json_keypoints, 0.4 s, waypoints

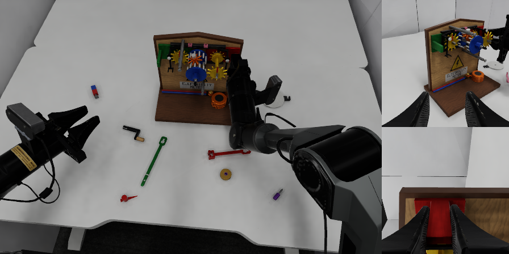R 520 -107 182, 99 13 0, 0 0 -100, 18. L 296 203 220, 82 -54 -17, -55 -84 1, 32. Camera 16 -43 702, 50 5 -87, 10 -99 0
{"right": {"points": [400.9, -122.7, 181.9, 519.8, -106.7, 201.0, 519.8, -106.6, 163.1]}, "left": {"points": [196.9, 267.7, 240.8, 281.3, 180.8, 220.5, 310.0, 224.4, 220.2]}}

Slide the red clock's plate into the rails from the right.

{"right": {"points": [400.8, -114.7, 181.9, 519.7, -98.3, 192.0, 519.7, -98.3, 172.0]}, "left": {"points": [197.0, 267.7, 240.7, 281.1, 180.4, 220.5, 310.4, 224.9, 220.1]}}
